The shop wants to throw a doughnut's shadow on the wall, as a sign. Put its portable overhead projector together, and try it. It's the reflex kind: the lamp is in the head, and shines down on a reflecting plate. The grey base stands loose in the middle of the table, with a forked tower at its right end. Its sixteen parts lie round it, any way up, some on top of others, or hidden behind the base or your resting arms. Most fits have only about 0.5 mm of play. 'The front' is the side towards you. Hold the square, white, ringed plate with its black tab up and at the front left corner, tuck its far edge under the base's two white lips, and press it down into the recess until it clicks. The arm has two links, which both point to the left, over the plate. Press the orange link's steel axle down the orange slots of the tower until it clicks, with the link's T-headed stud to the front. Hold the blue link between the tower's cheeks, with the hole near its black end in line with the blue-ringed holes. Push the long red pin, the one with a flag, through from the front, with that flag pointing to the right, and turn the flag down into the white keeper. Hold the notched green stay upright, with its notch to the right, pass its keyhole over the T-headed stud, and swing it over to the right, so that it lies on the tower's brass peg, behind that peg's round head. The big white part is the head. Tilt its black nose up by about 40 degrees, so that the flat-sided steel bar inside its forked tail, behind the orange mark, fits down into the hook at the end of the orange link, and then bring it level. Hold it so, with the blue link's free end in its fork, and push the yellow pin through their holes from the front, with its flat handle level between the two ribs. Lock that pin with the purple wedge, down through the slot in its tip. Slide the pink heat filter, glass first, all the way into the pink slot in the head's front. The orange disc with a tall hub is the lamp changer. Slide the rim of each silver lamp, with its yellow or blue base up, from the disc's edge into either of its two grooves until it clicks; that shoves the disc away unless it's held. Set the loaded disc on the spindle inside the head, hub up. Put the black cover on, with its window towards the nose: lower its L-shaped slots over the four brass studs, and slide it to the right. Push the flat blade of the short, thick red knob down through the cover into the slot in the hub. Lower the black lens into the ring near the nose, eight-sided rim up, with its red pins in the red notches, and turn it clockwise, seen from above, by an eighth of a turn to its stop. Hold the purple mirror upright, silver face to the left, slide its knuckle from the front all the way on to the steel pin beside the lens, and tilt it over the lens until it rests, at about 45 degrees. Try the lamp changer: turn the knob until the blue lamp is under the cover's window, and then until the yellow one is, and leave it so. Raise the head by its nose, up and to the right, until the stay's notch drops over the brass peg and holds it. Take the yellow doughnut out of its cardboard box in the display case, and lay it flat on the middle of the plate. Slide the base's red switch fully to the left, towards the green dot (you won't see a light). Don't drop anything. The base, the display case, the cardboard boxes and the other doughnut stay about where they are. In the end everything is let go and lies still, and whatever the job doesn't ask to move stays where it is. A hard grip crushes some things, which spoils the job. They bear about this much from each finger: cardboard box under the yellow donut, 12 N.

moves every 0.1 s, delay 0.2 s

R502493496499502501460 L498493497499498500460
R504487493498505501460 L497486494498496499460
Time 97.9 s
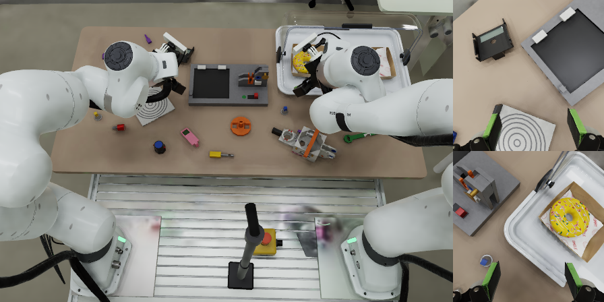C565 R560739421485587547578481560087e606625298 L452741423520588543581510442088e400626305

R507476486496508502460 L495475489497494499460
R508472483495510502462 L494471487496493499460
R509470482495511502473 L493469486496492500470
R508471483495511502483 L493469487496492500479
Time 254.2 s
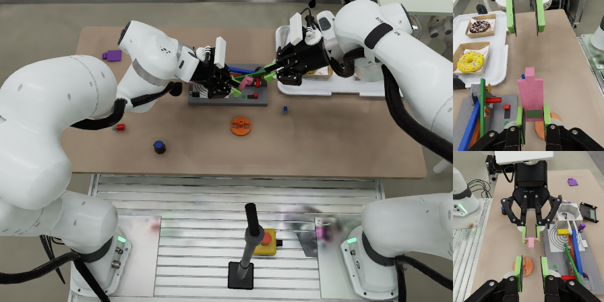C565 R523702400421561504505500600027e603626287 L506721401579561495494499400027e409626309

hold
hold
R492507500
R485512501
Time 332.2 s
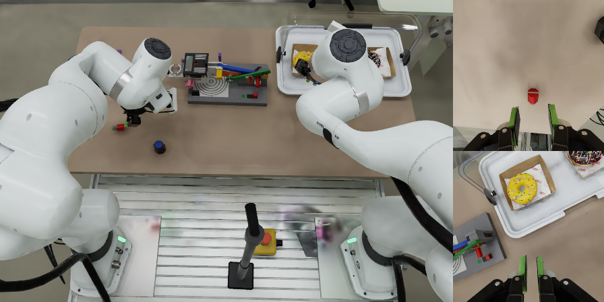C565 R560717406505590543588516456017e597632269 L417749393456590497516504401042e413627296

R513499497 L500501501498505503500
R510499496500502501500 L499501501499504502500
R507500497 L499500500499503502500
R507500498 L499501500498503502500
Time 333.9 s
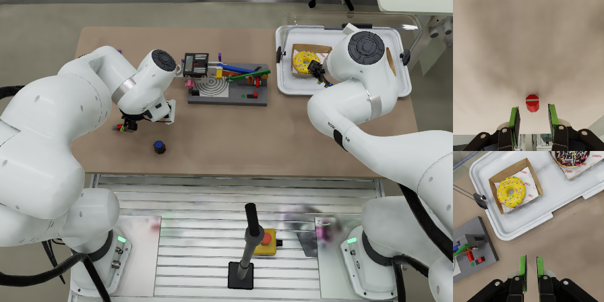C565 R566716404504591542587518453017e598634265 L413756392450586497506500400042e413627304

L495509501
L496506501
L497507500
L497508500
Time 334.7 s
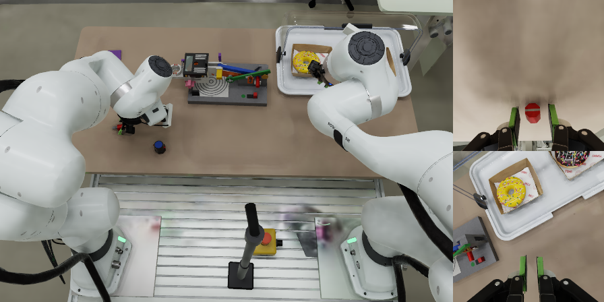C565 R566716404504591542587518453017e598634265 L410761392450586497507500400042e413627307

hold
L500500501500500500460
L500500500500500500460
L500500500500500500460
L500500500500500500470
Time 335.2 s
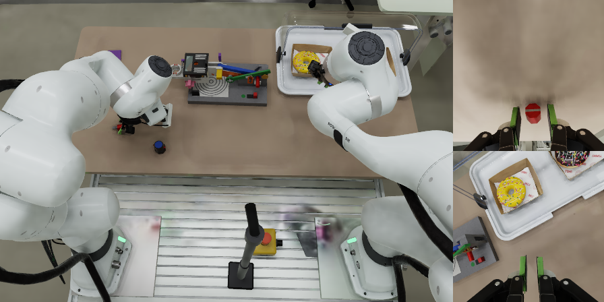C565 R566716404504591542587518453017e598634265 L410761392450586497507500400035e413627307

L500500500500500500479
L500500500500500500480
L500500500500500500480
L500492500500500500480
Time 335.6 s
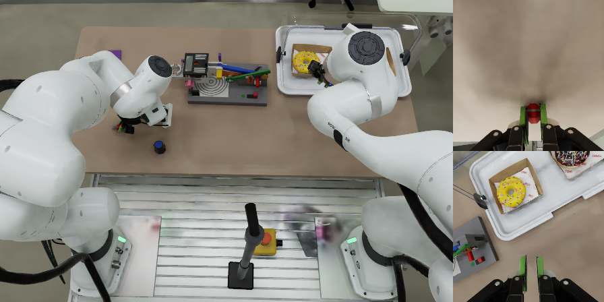C565 R566716404504591542587518453017e598634265 L410761392450586497507500400020e413627306

L500484500
L507475504500500495490
L514473508499500491490
L520476513499501487490
L523481516499501485490
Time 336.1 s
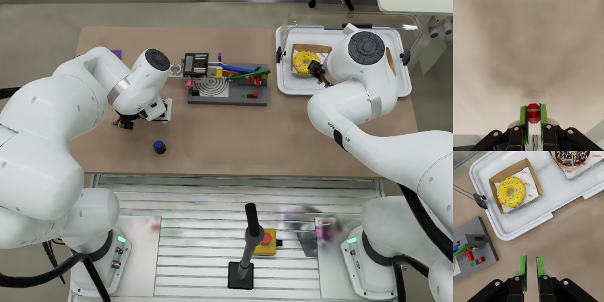C565 R566716404504591542587518453017e598634265 L412753394455589497506500400020e413627302

L526484517499501484490
L525485517499501484490
L527485518499501484490
L527486518499501484490
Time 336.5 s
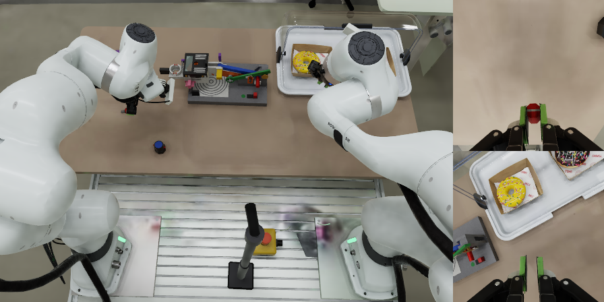C565 R566716404504591542587518453017e598634265 L422745402475597497505498400020e410627300

L526486519499501485490
L527486519499501485490
L528486518499501484490
L527485518499501484490
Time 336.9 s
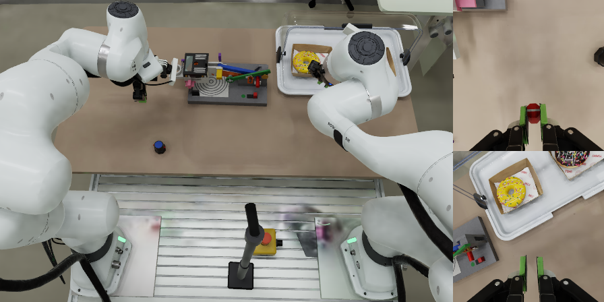C565 R566716404504591542587518453017e598634265 L433739409497600497503497400020e408626304

L526485518499501484490
L527485519500501484490
L528485519500501484490
L527485519500501484490
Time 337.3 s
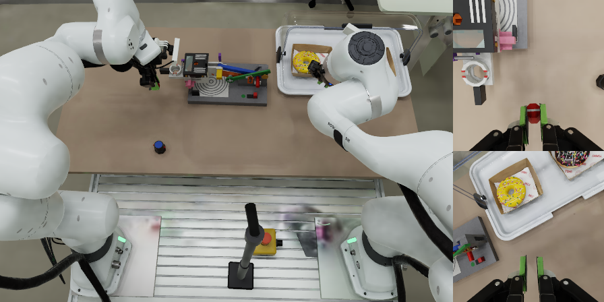C565 R566716404504591542587518453017e598634265 L442734416516599496502495400020e406626309

L527484519500502484490
L527485520500502484490
L527485519500501484490
L528485520500501484490
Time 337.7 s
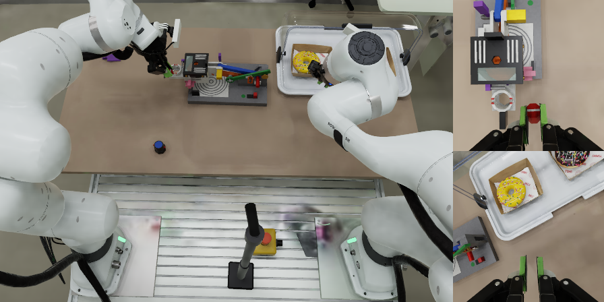C565 R566716404504591542587518453017e598634265 L453728423538593496500495400020e406626315

L526486518501501485490
L523488516501501487490
L517491512500501490490
L514493510500501489490
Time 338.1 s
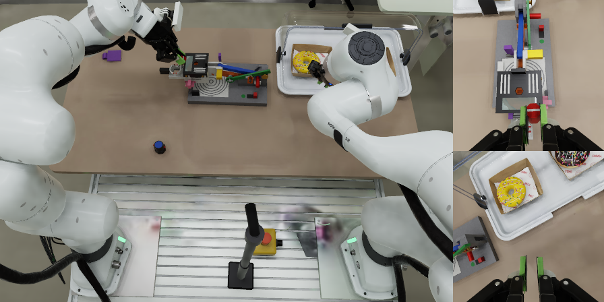C565 R566716404504591542587518453017e598634265 L464722431556583495498496400020e406628322

L513495510501501488490
L512497508501501488490
L507498504500501493490
L504500503500501490490
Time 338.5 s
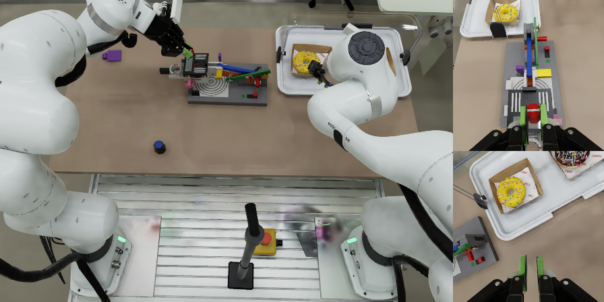C565 R566716404504591542587518453017e598634265 L470720435569572495496497400020e406629327

L503503502501500487490
L502506502501500487490
L502506501501500488490
L504502500501501487490
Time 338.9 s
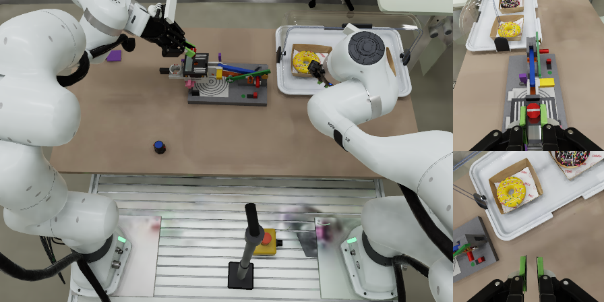C565 R566716404504591542587518453017e598634265 L471722436579561495496497400020e406630331

L501506500502501486490
L500504501501500492490
L502499501
L503496500
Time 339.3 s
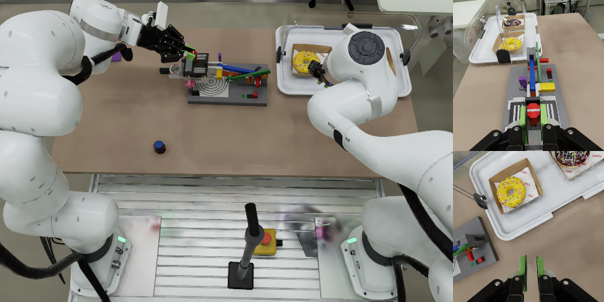C565 R566716404504591542587518453017e598634265 L471724436588548495495499400020e405631335

L502498500
hold
hold
hold
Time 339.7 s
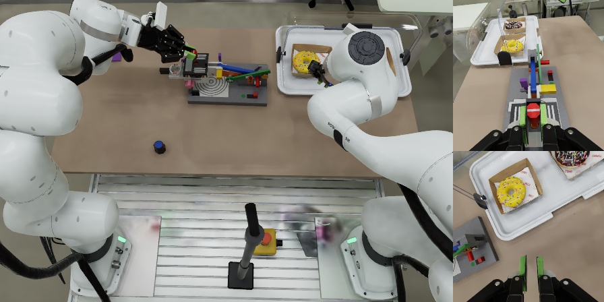C565 R566716404504591542587518453017e598634265 L471723436588548495495499400020e405631335

L500503500
L500506500
L500508500
L500507501
L500506500
L501506500
L501507500
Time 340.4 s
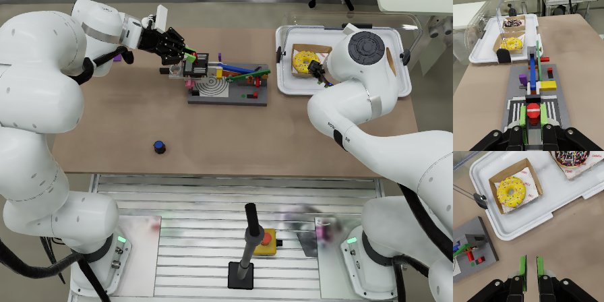C565 R566716404504591542587518453017e598634265 L471726436588548495495499400020e405632337

L501507501
L501507501
L501507500
L500508500
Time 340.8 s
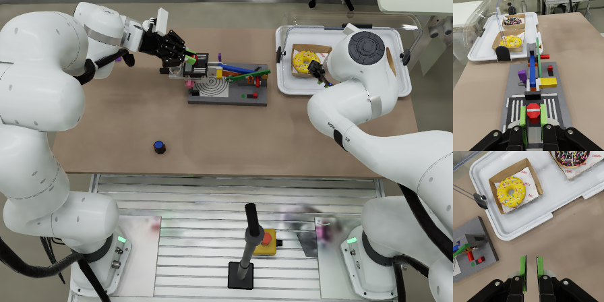C565 R566716404504591542587518453017e598634265 L471728436588548495495499400020e405633338

L500508500
L500505500
hold
hold
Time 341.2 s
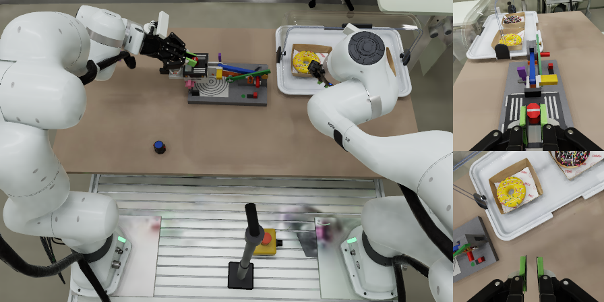C565 R566716404504591542587518453017e598634265 L472731436588548495495499400020e405633339

hold
hold
L500500500
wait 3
L500500500500500500514
L500500500500500500510
L500500500500500500510
hold
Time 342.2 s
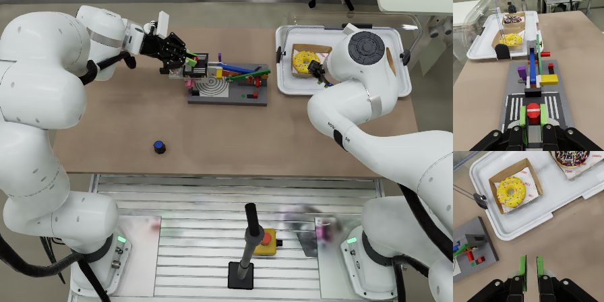C565 R566716404504591542587518453017e598634265 L472731436588548495495499400026e405633339

hold
hold
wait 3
R492501497499498499539 L493496500
R485503495499495499539 L487493500
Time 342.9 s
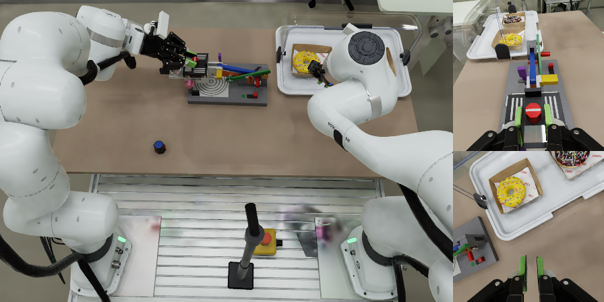C565 R566716404504591542587518453017e598634265 L472731436588548495495499400030e405633339

R474506492498492498536 L477488498499500501500
R470507492498491497526 L473487495498499503500
R466508492497490497516 L472487491497498506500
R467507492497490498507 L473489487496498507500
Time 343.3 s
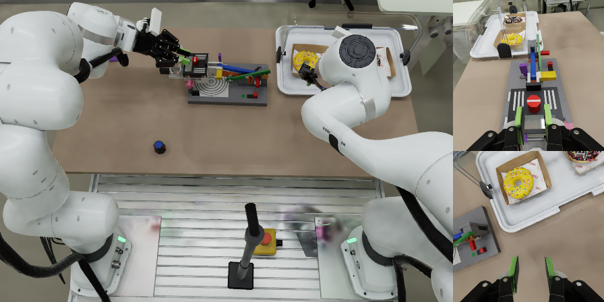C565 R558718401503591541592514462049e599633266 L464727436587549495496498400030e404632336

R468507491497490498500 L475491485496498507500
R467507491498489498500 L474492485496498507500
R466507491498489497500 L475492485496498507500
R467507492498490498500 L476491485496497507500
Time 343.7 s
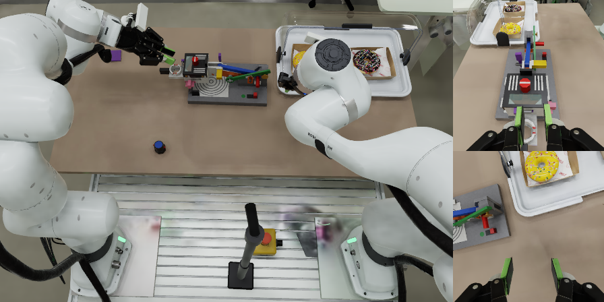C565 R546721398500593538596510475056e598632270 L454723432583556496499493400030e402629329

R467507492498490498500 L476492485496497507500
R468508491498489498500 L476492485497497507500
R467508491498489498500 L477492486497498507500
R467507492498490498500 L477492485497498507500
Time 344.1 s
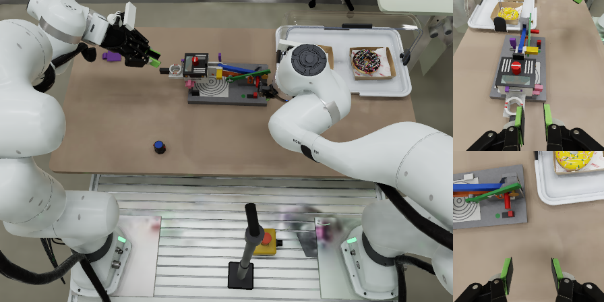C565 R532724394497594535599507491056e597630276 L444719427577564496504489401030e401627320

R467507492498490498500 L477493486497497507500
R468507492499489498500 L478493486497497506500
R468507493499489498500 L479493486497497506500
R467507493499490498500 L479494487497497506500
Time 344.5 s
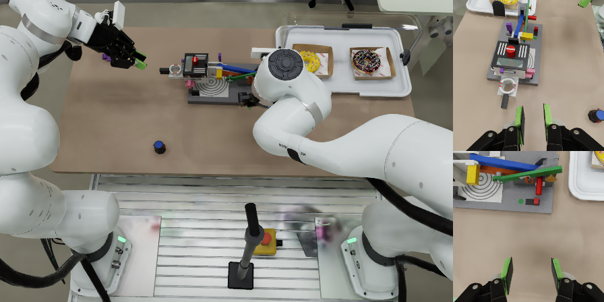C565 R517727390493595531600504509056e594628284 L433715421570572496510485402030e401626311

R467507493499490498500 L479493487498497506500
R468507493499489498500 L480493486497498506500
R467507492499489498500 L480494488497497506500
R467508492499489499500 L481494489498497506500
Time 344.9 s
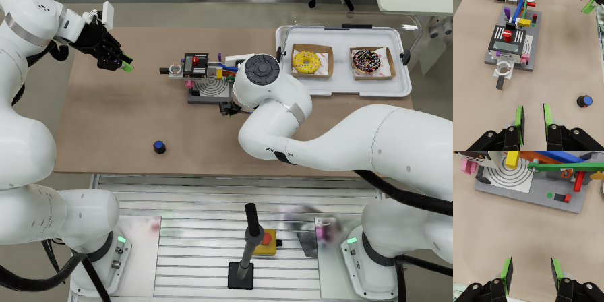C565 R505730387491595529597502523056e592627291 L425713417564576497515483402030e401626305

R467508493499490499500 L481494489498497505500
R468507493499490499500 L482494487498498505500
R466506492499490499500 L482494489498498505500
R467506492499489499500 L483494490498497505500
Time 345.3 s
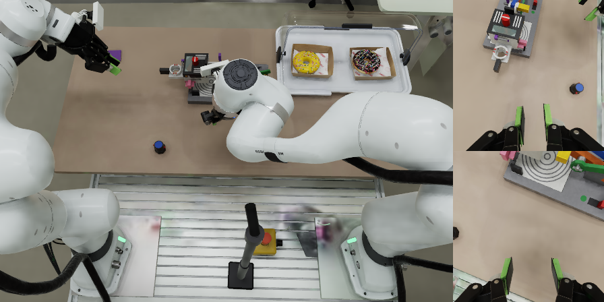C565 R490733383488596526591501540056e589628304 L416710412558582497520482404030e401626300

R467507493500489499500 L483494490498497505500
R467507493500490499500 L484495490499498505500
R467507492499490499500 L485495490499498505500
R467506492499490499500 L486495491498497504500
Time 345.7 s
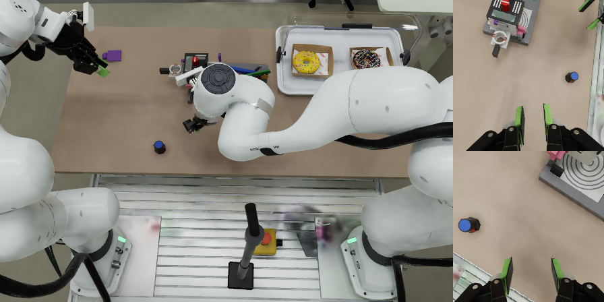C565 R478736379485596523584500554056e588630319 L410707409553585497525481405030e402626296

R467505493500490499500 L486496491498498504500
R466506493501490499500 L486496492499498504500
R467507493500490500500 L488496493499498504500
R468507494500490500500 L489496493499498503500
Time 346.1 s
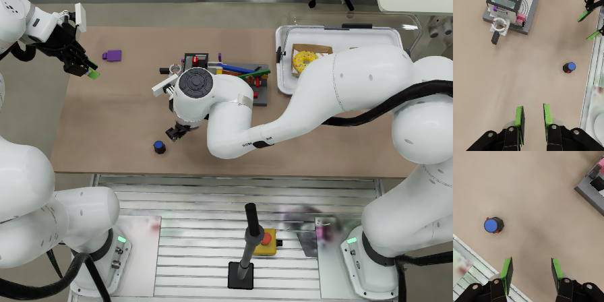C565 R464739375483597519575500567056e584636334 L404706405548588497529481406030e402627293

R481504498500494500500 L494499496
R483505498501495500500 L495499497500499502500
R483505498501494500500 L495498497
R479508496500494500500 L494498496500499502500
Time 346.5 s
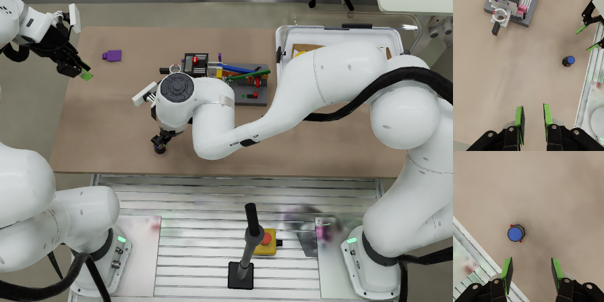C565 R454742373481597517566500575056e578643342 L400704403545589497531481407030e403627291

R487505500500497500500 L496500497
R493504503500498500500 L498500498
R495507502 L499500499
R494509502 L498499499499499501500
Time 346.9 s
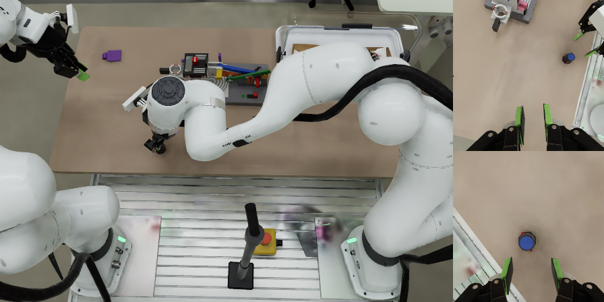C565 R448744372480597516560500580056e574647346 L399704403544590498532482407030e403627290

R495508502501500500500 L498500499
R496505501 L498499499
R495506501501499500500
R495507502 L498500499
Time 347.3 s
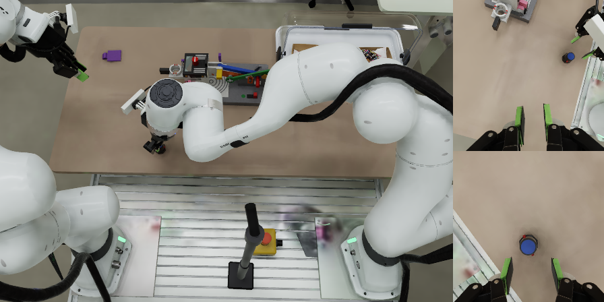C565 R446748371480597516559499581056e572649347 L398703402543590497533482407030e403627289

R495505503 L498500499
R497502502
R498500502
R499500502
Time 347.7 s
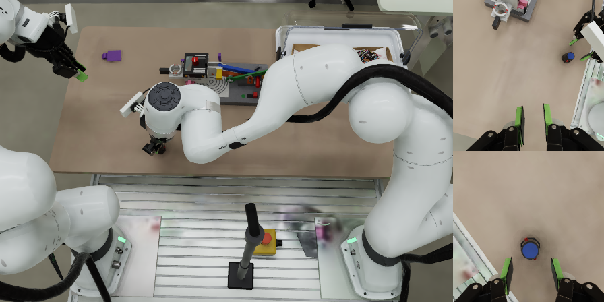C565 R445750371480597515558499582056e571651348 L398703402543590497533481408030e403627289

R499500502
hold
hold
hold
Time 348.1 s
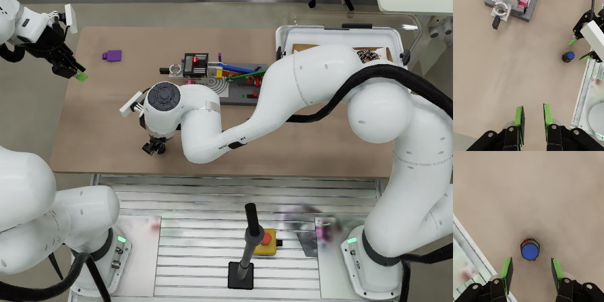C565 R445750372480597516558499581056e571651348 L398703402543590497533481408030e403627289

hold
R498510501
R496519501
R495522501500500501500
R496511501
R498506502
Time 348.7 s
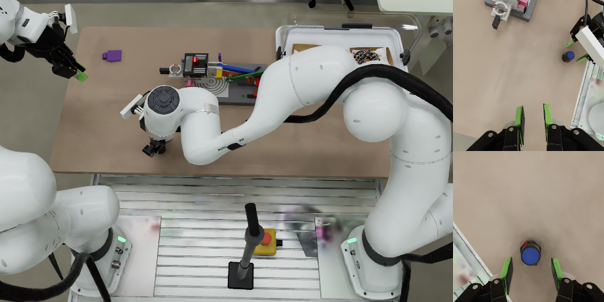C565 R444755372480597516558499581056e570653349 L398703402543590497533482408030e403627289

R499507501
R498511501
R497509502
R497506502
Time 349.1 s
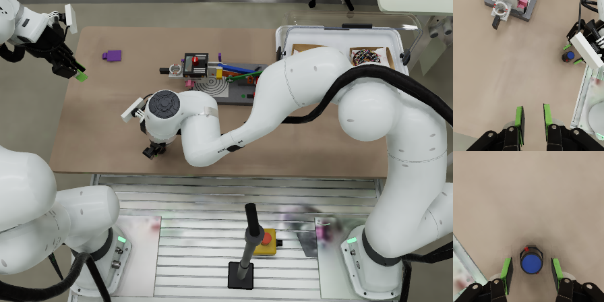C565 R443759372479597516558499581056e568655351 L398703402543590497533482408030e403627289

R498506501
R498507501
R498506501
R498503501
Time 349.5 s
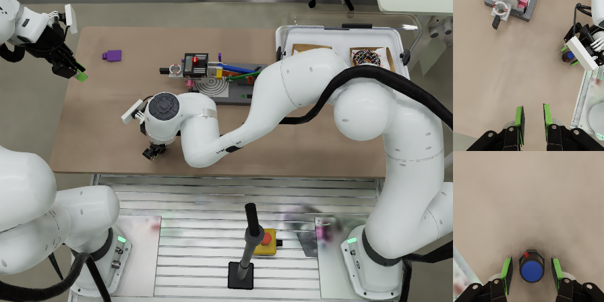C565 R442762373479597516558499581056e567657351 L398703402543590497533482408030e403627289

hold
hold
hold
R500499501500500500460
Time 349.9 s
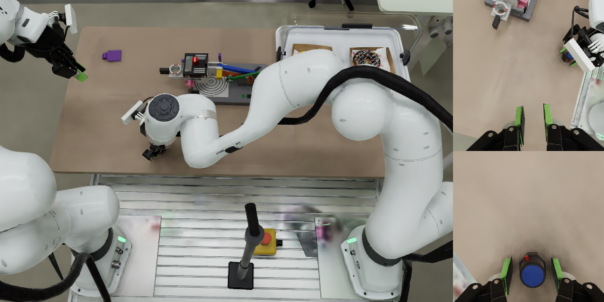C565 R442763373479597516558499581056e566658352 L398703402543590497533482408030e403627289

R500499500500500500460
R500499500500500500460
R501500500500500500460
R501500500500500500466
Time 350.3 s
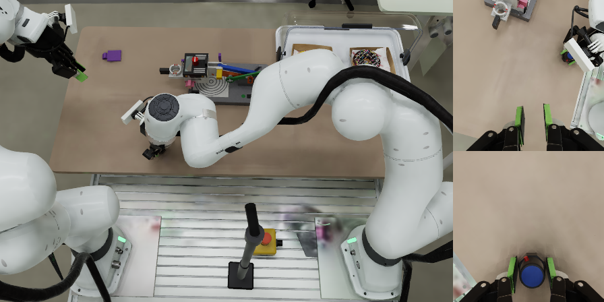C565 R442763373479596516558499581038e566658352 L398703402543590497533482408030e403627289

R501500500499500500466
R501500500499500500466
hold
hold
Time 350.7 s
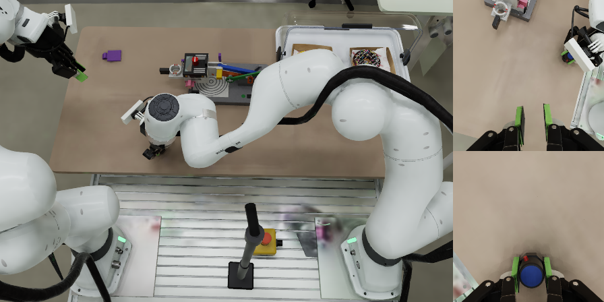C565 R442763373479597516558499581034e566658352 L398703402543590497533482408030e403627289

hold
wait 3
R500492500 L507499501500499499521
R500484500 L513499503500499497521
R506474505500504504490 L522498506500498494518
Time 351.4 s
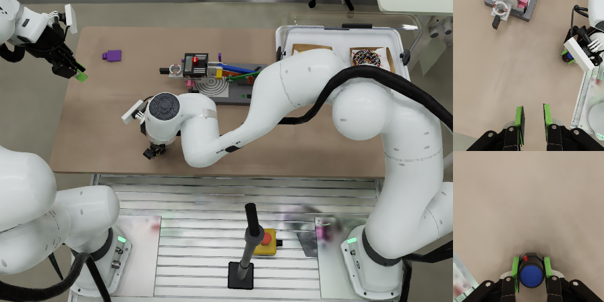C565 R442762373479597515558500581034e567657352 L398703402543590497533481408031e403627289

R511470509499508507490 L524498508500497493510
R519473514497511510490 L527498509500497492500
R522477516496512511490 L528498509499497492500
R523479517496512513490 L528498509499497491500
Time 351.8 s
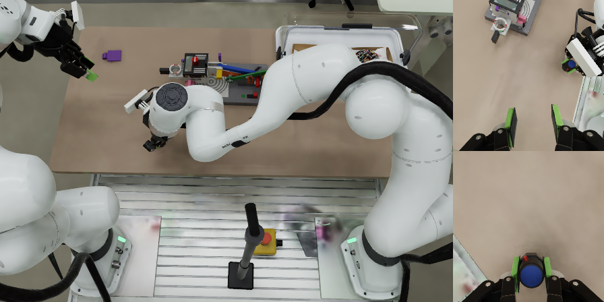C565 R446751377472595516566507575034e575650350 L408702404551586498534478409051e403627290

R524480516496512513490 L528497510500497491500
R524480516495512512490 L528497509500497491500
R523480517494512512490 L528497508499497492500
R522480517494512512490 L528498509499497492500
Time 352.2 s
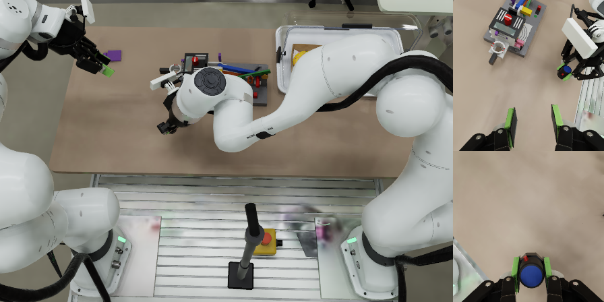C565 R454744383459590516575522563034e586643347 L418701406560580499535473410051e402627291

R523480517494511512490 L528498510499497492500
R523480516493511512490 L528498509499498491500
R523479517492511512490 L528497509499498491500
R523480517492510512490 L528497509499497492500
